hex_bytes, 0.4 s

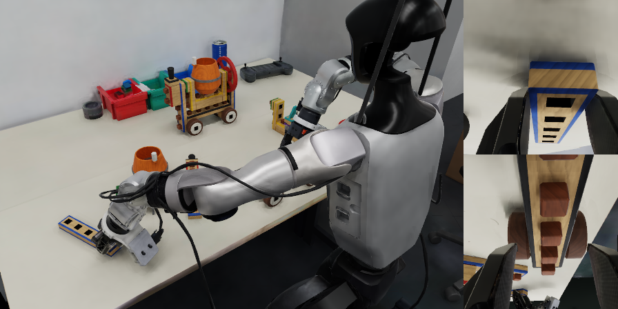R 137 544 763, -38 88 -30, 59 -2 -81, 44. L -258 613 561, -44 86 24, -49 -1 -87, 31. Camera 625, 0 57 82, 100 0 0

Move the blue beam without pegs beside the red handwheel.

7BF8007F37E679F87E7257B77F078180A800801FFF
